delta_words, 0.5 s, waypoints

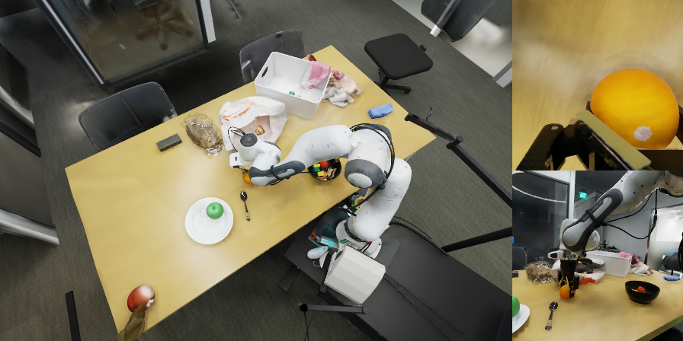R -32 1173 558, -1 100 0, 75 1 -66, 71. Camera 1194, 0 89 45, 100 0 0

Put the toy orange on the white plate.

R right 6 up 8 near 1 tipright 1 close 40
